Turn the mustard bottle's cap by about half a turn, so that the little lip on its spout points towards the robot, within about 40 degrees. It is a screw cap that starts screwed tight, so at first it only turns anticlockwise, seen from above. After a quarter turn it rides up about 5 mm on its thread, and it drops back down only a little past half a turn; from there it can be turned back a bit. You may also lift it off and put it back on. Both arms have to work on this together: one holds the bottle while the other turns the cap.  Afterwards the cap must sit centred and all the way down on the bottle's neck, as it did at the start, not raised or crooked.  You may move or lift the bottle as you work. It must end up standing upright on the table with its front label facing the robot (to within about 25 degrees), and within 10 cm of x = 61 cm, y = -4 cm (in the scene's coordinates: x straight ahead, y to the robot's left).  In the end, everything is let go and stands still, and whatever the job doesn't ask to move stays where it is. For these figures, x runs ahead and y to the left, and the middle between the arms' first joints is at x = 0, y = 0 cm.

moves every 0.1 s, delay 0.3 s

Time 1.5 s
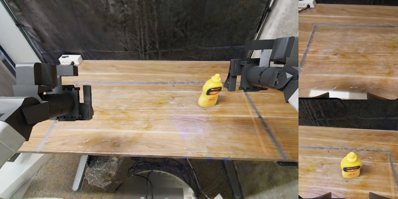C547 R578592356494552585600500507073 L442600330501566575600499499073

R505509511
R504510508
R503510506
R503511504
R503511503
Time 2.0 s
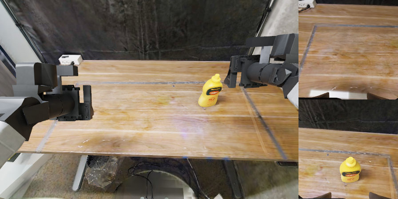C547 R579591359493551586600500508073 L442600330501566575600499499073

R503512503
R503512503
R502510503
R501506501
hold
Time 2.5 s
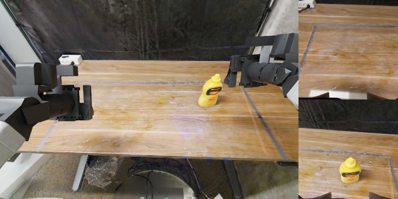C547 R580592360493551586600500508073 L442600330501566575600499499073

hold
hold
R500507513501500500495
R499515526500500500495
R498515522
R497520523
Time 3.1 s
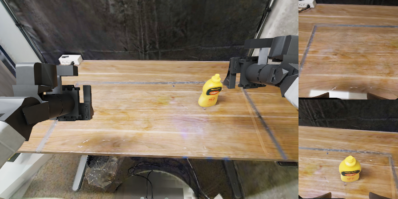C547 R580594361493552585600500509071 L442600330501566575600499499073

R496517528
R495516535
R493521535
R492522533
R493518529
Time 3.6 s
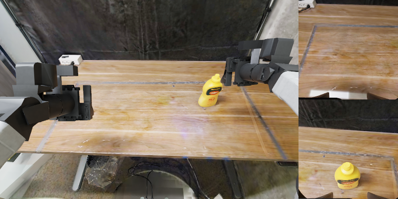C547 R582601373492552585600500509066 L442600330501566575600499499073

R494513522
R494509519
R494507517
R494506516
R493508513
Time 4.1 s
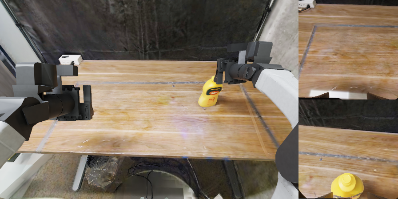C547 R581609383491553584599500510066 L442600330501566575600499499073

R493507510
R493507509
R493506510
R494507510
R494507509
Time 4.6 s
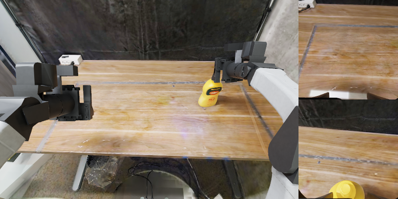C547 R581611388492552585599499510066 L442600330501566575600499499073

R494506507
R494505505
R493503503
R493503503
R493503503
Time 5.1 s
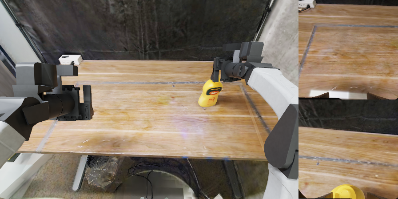C547 R581612390492552585599499510066 L442600330501566575600499499073

R494503503
R495503502
R497502501
hold
hold
hold
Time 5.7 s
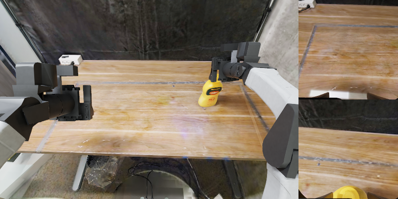C547 R579613391492552585600500509066 L442600330501566575600499499073

R499500500500500500460 L509503503504506500500
R498501500500499500460 L519506506507511499500
R497501500500499500471 L528513505508516499500
R498502500500499500488 L534524501505520500500
R496491496501499500488 L535528501504521500500
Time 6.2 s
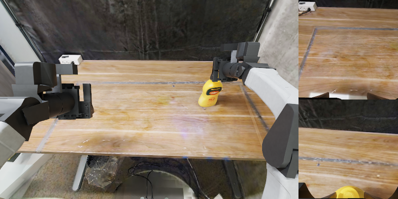C547 R579612391493552585600500508037 L443597333503559580600499496073

R493482492502499500488 L535528500505522500500
R489474486504499501490 L535526500506522500500
R485465480506499501490 L535526499506522501500
R484463473507499501490 L536526499506523501500
R484462471508499501490 L536527499506523501500
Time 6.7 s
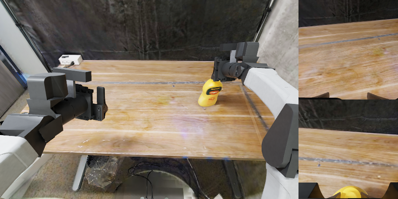C547 R577612391492552585600501509036 L456600337524546586596501473073

R484471470508499501490 L536530499505523501500
R485481470507499501490 L536535499503523501500
R484492468505499502490 L536539499502523502500
R484496468505499502490 L536538499503523502500
R483495467505499502490 L536537498504523502500
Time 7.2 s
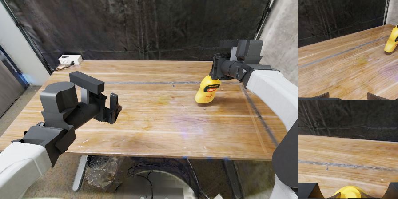C547 R571603385490542590599500511036 L469601341547529584586508449073

R483493466506500501490 L535537497504523502500
R482492466507500501490 L535538497503523502500
R483493465507500501490 L535538496503523502500
R483495464507499502490 L536537496504523502500
R484497464507499502490 L535537495504523503500
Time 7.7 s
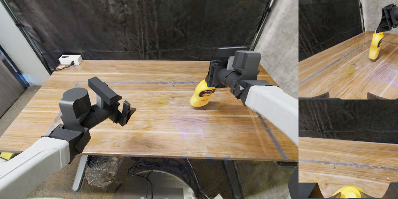C547 R563603376488535593599501512036 L482606346567516572570518431073

R483498464507500502490 L535537495504523503500
R482499463507500502490 L535532496506522502500
R482500463507500502490 L536526499508522501500
R483501462507500502490 L537521502509523501500
R484502463506500501490 L539520504509522501500
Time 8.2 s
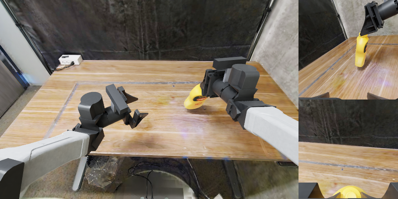C547 R555602365486523596599501515036 L495614347584509554550528418073

R485502465506500501490 L538520502508521501500
R490502472505501501490 L531519499506517501500
R495502476503501501490 L525518498504512501500
R498503479502501501490 L521516499502509501500
R498502481503501500490 L519516500501507501500
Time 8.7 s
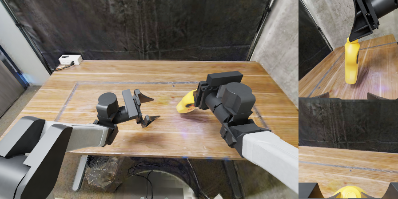C547 R546602355483513598599502517036 L509619350595502532529539413073

R498501483 L517516501500505501500
R499501484 L514516500500504501500
R500501485502501500490 L512516500500503501500
R500501485 L511515501500503501500
R500502485 L510515501499503501500
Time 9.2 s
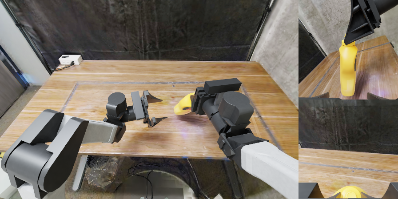C547 R544603351483510598599502517036 L516621351597500525522543412073

R500503485501500500490 L510515501499503501500
R501501486 L509514500499503501500
R502501488 L507514499
R502501489 L504513499
R502501489 L503513499
